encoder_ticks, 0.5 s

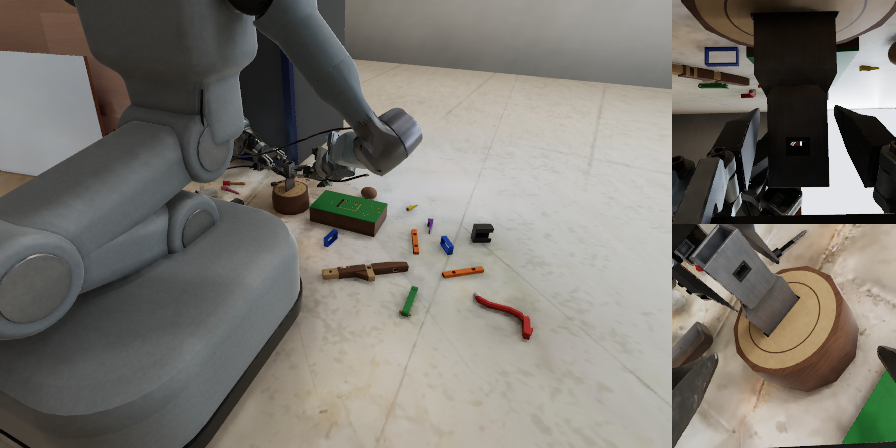R joints -60 48 -13 90 49 -20 -16, 382 -62 123, 38 67 -64, 58 -71 -41, 101. L joints 14 -59 69 -50 132 31 -50, 412 7 134, -11 -89 -44, 99 -12 -2, 49. Camera -670 -640 755, 76 33 -56, 40 -92 0
1361,2598,1896,3072,2602,1816,1866,101,2204,1376,2830,1477,3545,2405,1475,49

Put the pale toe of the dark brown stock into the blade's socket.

1288,2563,1956,3133,2713,1750,1965,63,2182,1444,2828,1417,3532,2394,1446,90
